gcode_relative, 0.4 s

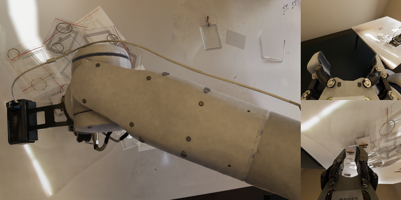R 392 -108 29, -1 -1 -100, 100 5 -1, 28. L 355 434 306, 88 -40 -26, -41 -91 1, 126. Camera 298 2 708, 18 -35 -92, -6 -94 35

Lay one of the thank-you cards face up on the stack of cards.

T1 G91 G1 X-0.8 Y-52.1 Z45.0 A0.3 B0.3 C-17.4 S17.1
